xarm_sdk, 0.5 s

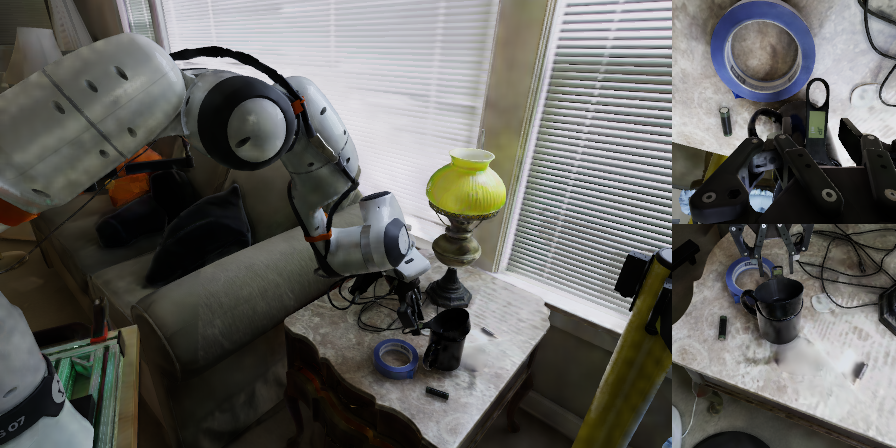R 711 126 92, 27 -22 -94, 69 73 3, 50. Camera 241 -444 717, 36 82 -45, 91 -41 0
arm.set_servo_cartesian([710.5, 126.3, 91.5, 178.2, 20.2, 135.9])
arm.set_gripper_position(479)

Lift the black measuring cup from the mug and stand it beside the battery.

arm.set_servo_cartesian([712.3, 126.9, 81.5, 177.6, 20.2, 135.9])
arm.set_gripper_position(476)
